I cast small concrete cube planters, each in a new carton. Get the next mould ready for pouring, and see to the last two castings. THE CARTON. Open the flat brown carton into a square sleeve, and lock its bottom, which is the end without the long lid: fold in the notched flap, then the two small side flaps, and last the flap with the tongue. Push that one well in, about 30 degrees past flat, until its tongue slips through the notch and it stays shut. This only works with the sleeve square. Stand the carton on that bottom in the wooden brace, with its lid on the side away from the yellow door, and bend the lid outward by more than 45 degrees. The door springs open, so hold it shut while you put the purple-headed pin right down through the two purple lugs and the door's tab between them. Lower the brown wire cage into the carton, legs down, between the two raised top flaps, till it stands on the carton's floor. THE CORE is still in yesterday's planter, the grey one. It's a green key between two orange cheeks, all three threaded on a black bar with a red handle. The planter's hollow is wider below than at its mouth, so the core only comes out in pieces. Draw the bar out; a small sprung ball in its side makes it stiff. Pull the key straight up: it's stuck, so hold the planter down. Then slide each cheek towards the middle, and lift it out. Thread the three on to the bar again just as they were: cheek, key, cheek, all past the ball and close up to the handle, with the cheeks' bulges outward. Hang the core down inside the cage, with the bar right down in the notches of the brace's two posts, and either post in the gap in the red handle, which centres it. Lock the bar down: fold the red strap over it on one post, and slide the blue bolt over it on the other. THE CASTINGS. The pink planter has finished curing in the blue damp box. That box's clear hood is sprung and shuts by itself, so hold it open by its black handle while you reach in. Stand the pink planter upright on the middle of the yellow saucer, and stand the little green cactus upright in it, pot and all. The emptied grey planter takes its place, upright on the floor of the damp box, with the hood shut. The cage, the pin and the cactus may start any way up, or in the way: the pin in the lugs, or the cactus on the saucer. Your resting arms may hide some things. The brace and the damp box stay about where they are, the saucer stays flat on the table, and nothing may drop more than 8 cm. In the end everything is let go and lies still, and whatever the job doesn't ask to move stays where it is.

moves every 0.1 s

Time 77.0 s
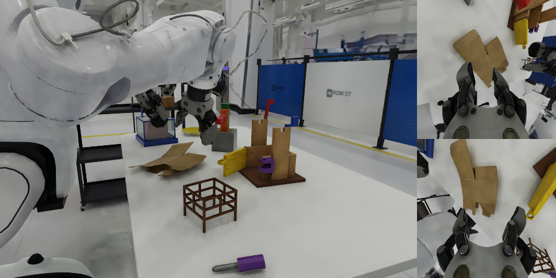C514 R485548425480590539584536460097e458503333 L469543458564572471537439429033e351510477

R475537526495487517500 L478538463475483506480
R484523515497492511500e517492519 L477538463474482506471
R497508503498498503500 L478538465475481506480
R503501498 L484524478485489504492
